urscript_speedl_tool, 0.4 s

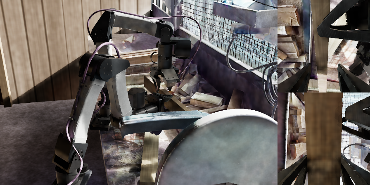R 119 519 1105, 76 3 65, 2 -100 2, 56. L 101 482 1172, -1 100 0, -94 -1 -33, 50. Camera 665, 0 39 92, 100 0 0

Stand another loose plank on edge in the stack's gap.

speedl(in_tool([0.000, 0.000, 0.000, 0.00, 0.00, 0.00]), a=5) # right
rq_move(212) # right
speedl(in_tool([-0.003, 0.005, 0.015, -0.02, -0.01, 0.01]), a=5) # left
rq_move(113) # left
